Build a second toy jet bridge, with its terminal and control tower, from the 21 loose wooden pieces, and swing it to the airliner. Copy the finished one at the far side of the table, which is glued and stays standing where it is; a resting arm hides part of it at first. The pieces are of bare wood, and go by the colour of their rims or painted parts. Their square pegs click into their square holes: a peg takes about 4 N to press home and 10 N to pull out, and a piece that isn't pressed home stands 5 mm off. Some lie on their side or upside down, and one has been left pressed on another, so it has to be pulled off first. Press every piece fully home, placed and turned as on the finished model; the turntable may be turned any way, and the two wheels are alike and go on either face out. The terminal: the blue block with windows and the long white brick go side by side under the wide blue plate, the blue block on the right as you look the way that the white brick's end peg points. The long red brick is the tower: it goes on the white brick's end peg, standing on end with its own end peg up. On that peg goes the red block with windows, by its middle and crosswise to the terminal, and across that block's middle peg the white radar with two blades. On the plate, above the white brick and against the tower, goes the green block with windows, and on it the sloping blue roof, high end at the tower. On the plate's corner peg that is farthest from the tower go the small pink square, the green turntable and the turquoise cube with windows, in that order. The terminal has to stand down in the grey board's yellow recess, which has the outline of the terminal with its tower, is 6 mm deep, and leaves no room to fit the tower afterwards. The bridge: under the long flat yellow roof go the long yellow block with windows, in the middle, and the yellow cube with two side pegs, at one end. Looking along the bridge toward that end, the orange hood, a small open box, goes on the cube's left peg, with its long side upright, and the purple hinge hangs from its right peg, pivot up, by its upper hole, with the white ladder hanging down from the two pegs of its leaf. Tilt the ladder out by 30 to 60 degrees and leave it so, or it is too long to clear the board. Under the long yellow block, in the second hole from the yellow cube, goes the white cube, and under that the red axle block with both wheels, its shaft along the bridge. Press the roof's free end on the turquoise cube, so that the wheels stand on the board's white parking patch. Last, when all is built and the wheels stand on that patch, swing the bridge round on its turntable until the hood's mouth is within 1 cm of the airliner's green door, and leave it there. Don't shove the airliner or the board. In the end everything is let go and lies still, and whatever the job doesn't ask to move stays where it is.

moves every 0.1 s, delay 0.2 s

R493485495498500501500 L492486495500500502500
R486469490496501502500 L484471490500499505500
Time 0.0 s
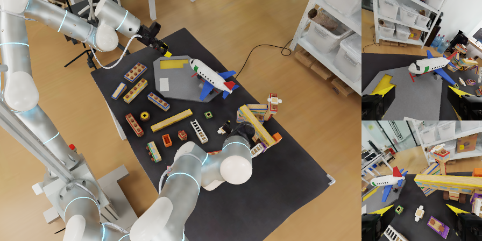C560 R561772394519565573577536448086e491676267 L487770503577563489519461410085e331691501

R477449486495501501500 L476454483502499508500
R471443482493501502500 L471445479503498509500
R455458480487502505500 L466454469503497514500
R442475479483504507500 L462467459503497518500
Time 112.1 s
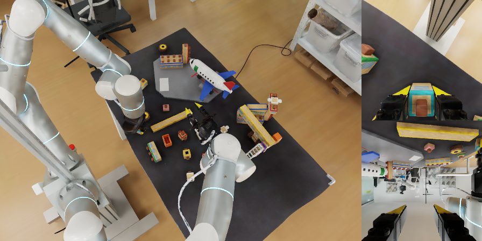C560 R512767422444500583417500444045e516716260 L451816416500600500410500544031e371669460

L499501501500500500469
L499501500500500500469
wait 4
L499486501
L499470501
L498462511500503498490
L494463522500506497490
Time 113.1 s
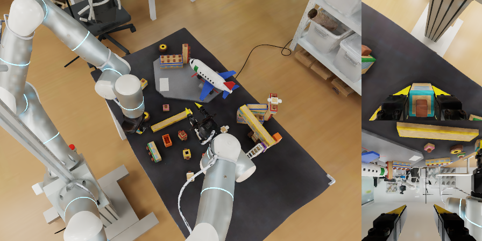C560 R512767422444500583417500444045e516716260 L449813416498600500410498543031e367668461

L484476540500508499490
L479486551500510499490
L475493557499509499490
L474495557499508499490
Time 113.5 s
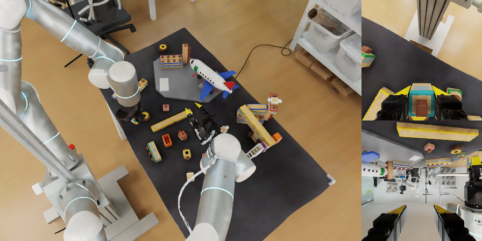C560 R512767422444500583417500444045e516716260 L446804426499600501417499555031e354665466

L483506538499503500490
L492517518
L496515504
L495509501
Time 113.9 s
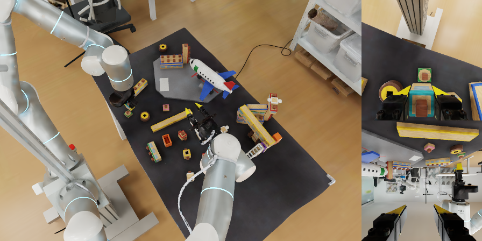C560 R512767422444500583417500444045e516716260 L439805444501600501423500563031e342667473

L499502500
hold
hold
hold
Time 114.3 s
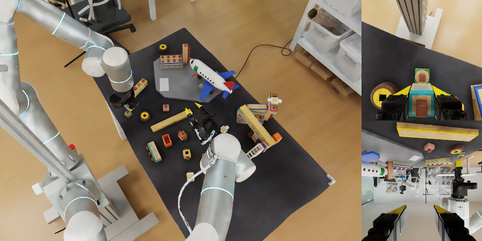C560 R512767422444500583417500444045e516716260 L437807444500600501423499563031e343668474

L493502492500502499490
L486503485
L487504487
L495502494
L499502499
L499502500
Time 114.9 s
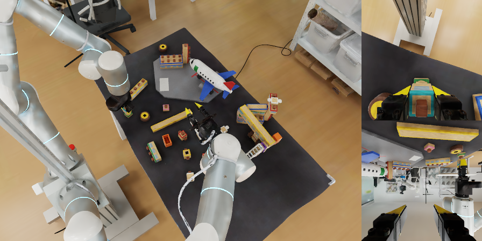C560 R512767422444500583417500444045e516716260 L434808440500600500424500565031e342667474

hold
hold
hold
L499502500
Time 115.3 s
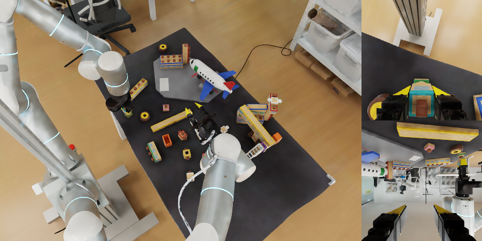C560 R512767422444500583417500444045e516716260 L434809440500600501424500565031e342668474

L499502500500501501490
L499502499
hold
L501500500
hold
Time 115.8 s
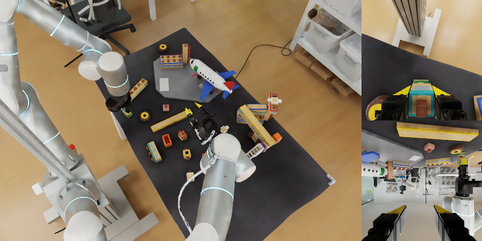C560 R512767422444500583417500444045e516716260 L434810440500600501424499565031e343668474

L500500501
hold
L499500501
hold
L498500500
L499502500
L500504500
L500504500
L499502500
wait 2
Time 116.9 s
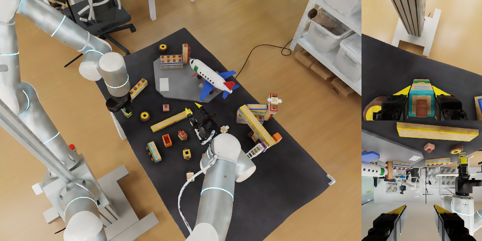C560 R512767422444500583417500444045e516716260 L433811440499600501424499565031e344668474

hold
L500502500
L499504500
L497506500
L497508500
L497506500
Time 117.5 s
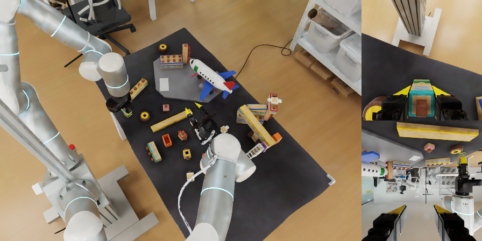C560 R512767422444500583417500444045e516716260 L433811440500600501424500565031e344668474

L497504500
L498502500
L498502500
L499501499
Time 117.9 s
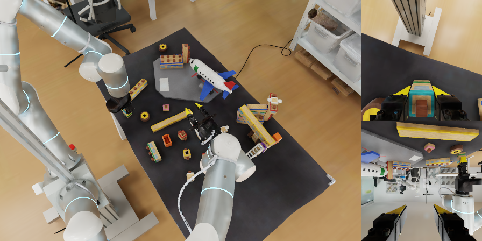C560 R512767422444500583417500444045e516716260 L433812440500600501424500565031e345668475

L500499499
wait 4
L500482500
L501465500
L524461505500491497490
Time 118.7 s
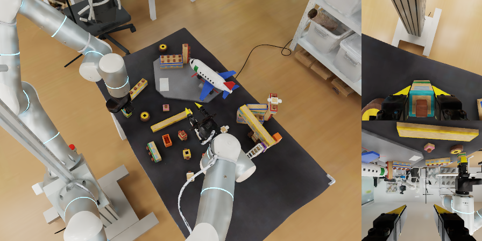C560 R512767422444500583417500444045e516716260 L432811440497600500424498565031e344668474

L544467511501483496490
L559481517501478498490
L566492518501475499490
L569498520501474500490
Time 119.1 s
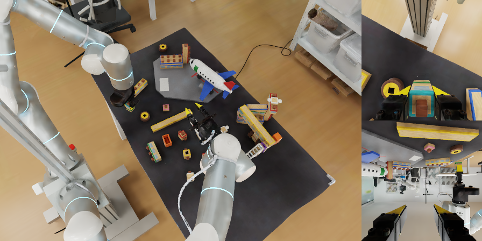C560 R512767422444500583417500444045e516716260 L441800443499600500414499551031e342667473

L569501520501474500490
L570501520501473500490
L569501520501473500490
L547512514501484500490
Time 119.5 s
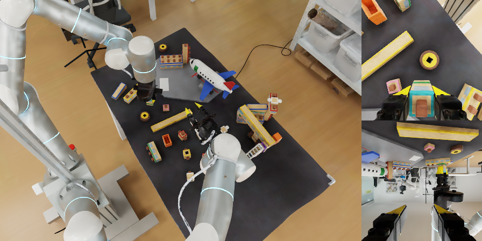C560 R512767422444500583417500444045e516716260 L466798450499600499401499513031e360670470

L525523509501494500490
L506521503
L500511502
L501502502
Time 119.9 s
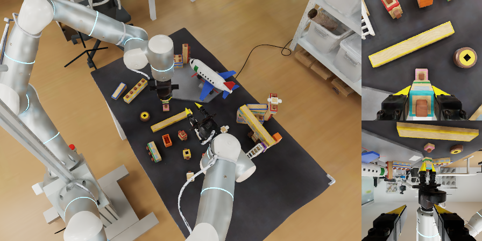C560 R512767422444500583417500444045e516716260 L482803454499600500400499492031e374675467

L501500502
L501500502
hold
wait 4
L500502491
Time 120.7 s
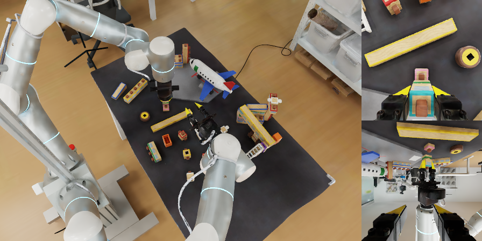C560 R512767422444500583417500444045e516716260 L482803454499600500400499492031e375676467

L501504481
L500505482
L500505488
L499503496
L499502498
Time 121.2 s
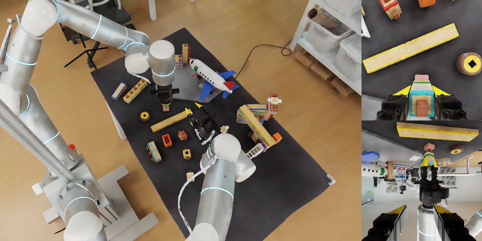C560 R512767422444500583417500444045e516716260 L483805450499600500400499492031e376676466

L499502499
L499501499
L498502499
L498502498
L498502498
L499502498
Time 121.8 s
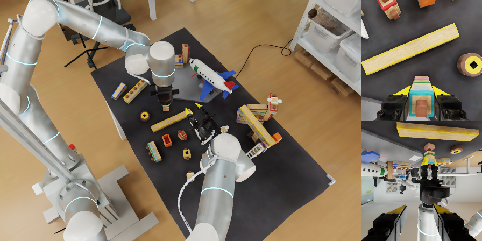C560 R512767422444500583417500444045e516716260 L482805450499600500400499492031e377676466

L499502499
L499502499
hold
L499501500
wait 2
L499500500
L499500499
L500501500
L501502500
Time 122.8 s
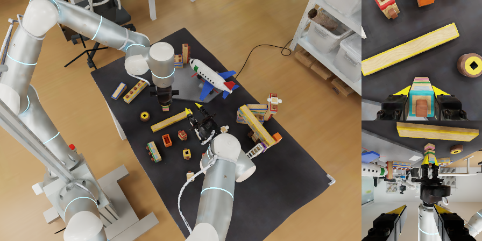C560 R512767422444500583417500444045e516716260 L482806449499600500400499492031e377676467

L501502500
hold
hold
hold
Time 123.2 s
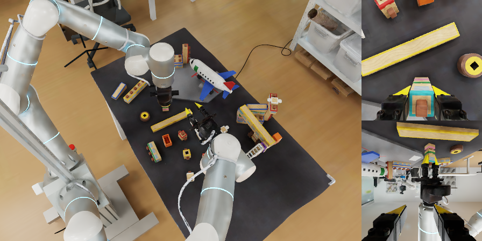C560 R512767422444500583417500444045e516716260 L482807449499600500400499492031e377676467

hold
L499502500
L498505500
L496508500
L495510500
L495508500
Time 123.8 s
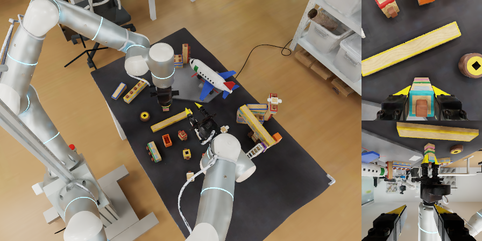C560 R512767422444500583417500444045e516716260 L482807449500600500400500492031e377677467

L496506500
L496505500
L496505500
L498502500
L499499500
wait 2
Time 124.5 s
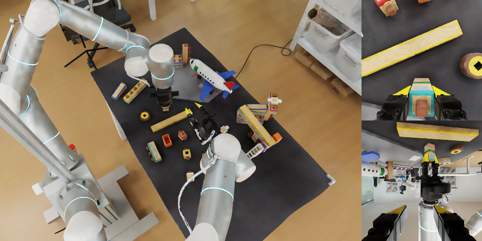C560 R512767422444500583417500444045e516716260 L482808449500600500400500492031e378677467

hold
hold
L500483499
L500466499
L504459517
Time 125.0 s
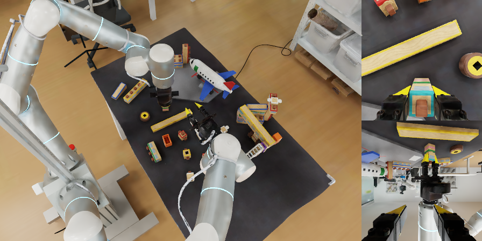C560 R512767422444500583417500444045e516716260 L481808449497600500400497492031e376676467

L504461535501500497490
L500473556
L498483567
L495489573
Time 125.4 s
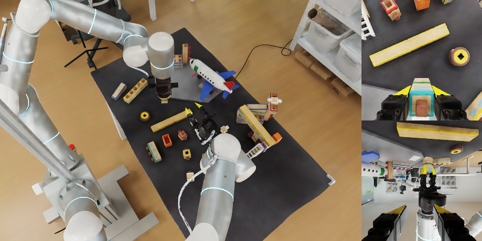C560 R512767422444500583417500444045e516716260 L481794459499600501400499495031e370674469

L494491574
L495490573
L496490573
L496490573
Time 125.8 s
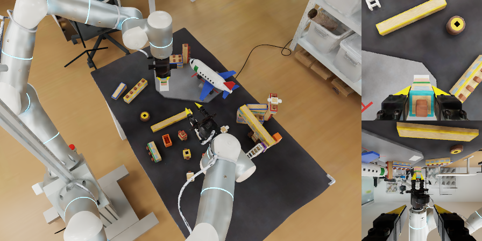C560 R512767422444500583417500444045e516716260 L479791485499600501400499495031e365675475

L495490572
L495491573
L495491573
L496504551
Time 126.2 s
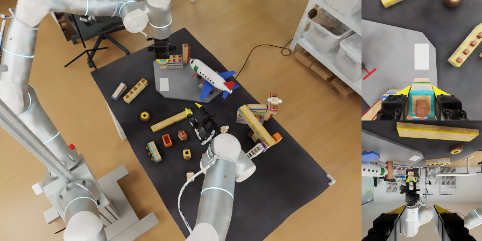C560 R512767422444500583417500444045e516716260 L478787510499600500400499495031e363679481

L498518527
L498518506
L498510500
L500502500
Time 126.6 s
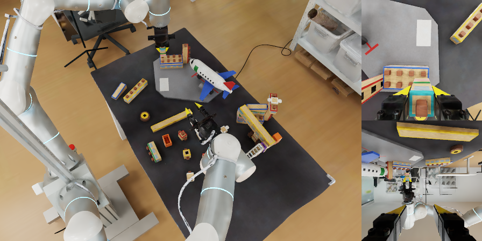C560 R512767422444500583417500444045e516716260 L477790524500600501400500492031e364682484

hold
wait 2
L499503490500501500490
L499505480
L499505482
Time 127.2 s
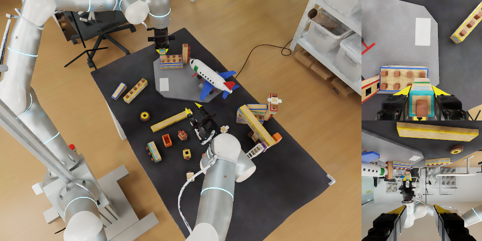C560 R512767422444500583417500444045e516716260 L477791523500600501400500492031e364683484

L500502491
L500501499
L499502500
hold
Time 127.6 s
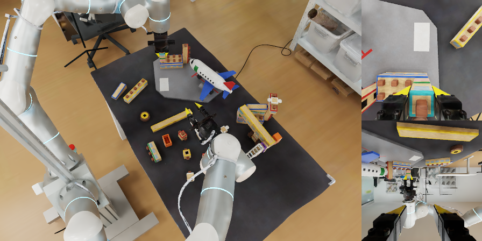C560 R512767422444500583417500444045e516716260 L477792519500600501400500493031e364682484

hold
hold
L498501500
L498502500
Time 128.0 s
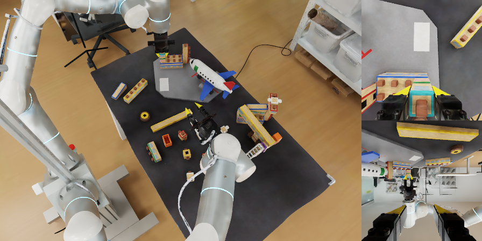C560 R512767422444500583417500444045e516716260 L477793519500600501400500493031e364682484

L499502499
L500502500
hold
L500501501
hold
L499501501
hold
L498501500
L498501499
L499502499
L499504500
L499504500
L499503499
L499502499
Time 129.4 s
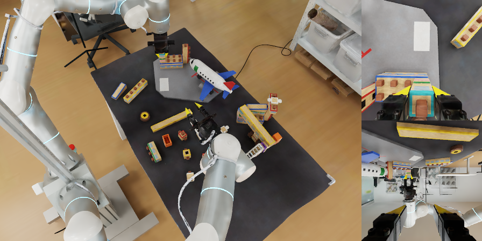C560 R512767422444500583417500444045e516716260 L477793519500600501400500493031e364682484

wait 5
L499503500
L499506500
L498509500499500501490
L496511499
L497509499
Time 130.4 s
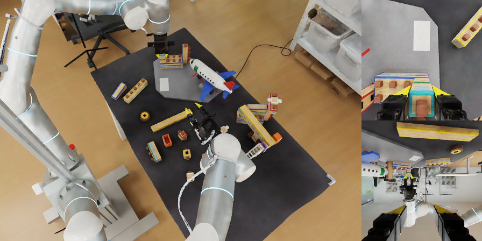C560 R512767422444500583417500444045e516716260 L477795519500600501400500493031e364683485

L497506499
L496506499
L496506499
L498503499
L499499500500500500490
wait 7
L500500500500500500516
L500500500500500500516
L500500500500500500514
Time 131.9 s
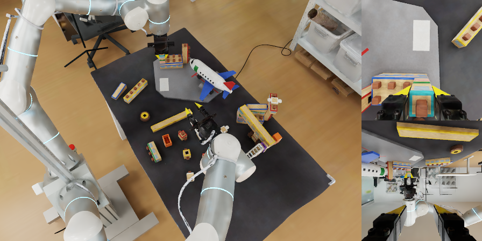C560 R512767422444500583417500444045e516716260 L476796519500600500400500493032e364683485

hold
hold
hold
hold
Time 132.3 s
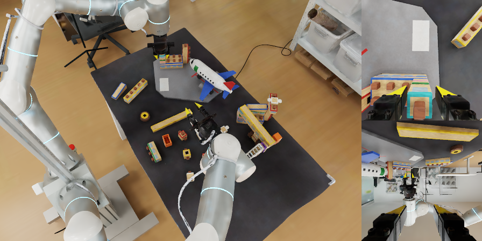C560 R512767422444500583417500444045e516716260 L476796518500600500400500493045e364683485

L501487500
L501475500
L504464501
L505461500
L505474499
L505487499
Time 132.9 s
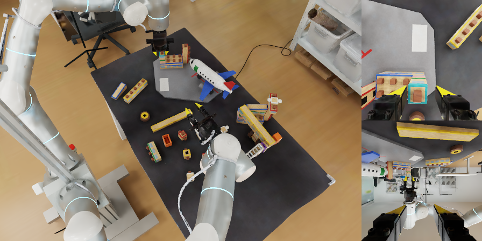C560 R512767422444500583417500444045e516716260 L475786519498600500400498492046e362681484

L502497499
L501499499
L501499499
L501499498
